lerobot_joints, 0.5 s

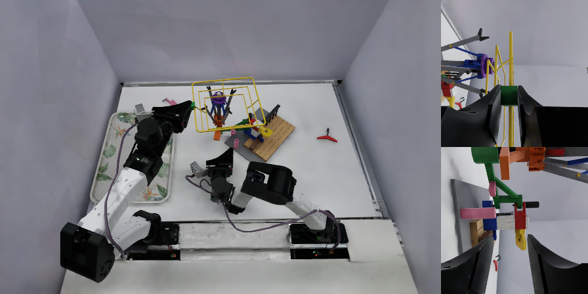R joints 70 135 56 83 73 -93, 297 17 91, 100 -4 0, 0 0 100, 43. L joints -20 56 41 14 -4 -90, 345 161 331, 96 -27 -4, 5 1 100, 18. Camera -173 54 959, 50 0 -87, -1 -100 0
{"right_j1.pos": 70.4, "right_j2.pos": 135.3, "right_j3.pos": 55.7, "right_j4.pos": 83.1, "right_j5.pos": 72.6, "right_j6.pos": -93.2, "right_grip.pos": 52, "left_j1.pos": -20.0, "left_j2.pos": 56.0, "left_j3.pos": 40.6, "left_j4.pos": 13.7, "left_j5.pos": -4.5, "left_j6.pos": -90.4, "left_grip.pos": 21}

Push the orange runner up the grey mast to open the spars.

{"right_j1.pos": 70.4, "right_j2.pos": 135.3, "right_j3.pos": 55.5, "right_j4.pos": 83.1, "right_j5.pos": 71.6, "right_j6.pos": -93.3, "right_grip.pos": 53, "left_j1.pos": -20.1, "left_j2.pos": 57.8, "left_j3.pos": 38.5, "left_j4.pos": 20.9, "left_j5.pos": -8.5, "left_j6.pos": -88.5, "left_grip.pos": 0}
